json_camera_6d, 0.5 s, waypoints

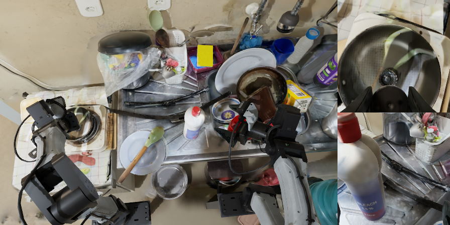R 190 20 746, -77 -34 54, 57 -75 33, 97. L -393 33 879, -17 -14 98, 94 -33 12, 34. Camera 884, -1 -40 -92
{"right": {"position": [0.190, 0.020, 0.746], "rotation": [-0.298, -0.565, -0.769, 0.566, -0.754, 0.334], "gripper": 0.097}, "left": {"position": [-0.393, 0.033, 0.879], "rotation": [-0.305, -0.934, -0.185, 0.937, -0.329, 0.119], "gripper": 0.034}}

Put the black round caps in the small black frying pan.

{"right": {"position": [0.190, 0.020, 0.746], "rotation": [-0.298, -0.565, -0.770, 0.566, -0.754, 0.334], "gripper": 0.098}, "left": {"position": [-0.411, 0.013, 0.943], "rotation": [-0.305, -0.935, -0.178, 0.937, -0.329, 0.120], "gripper": 0.030}}
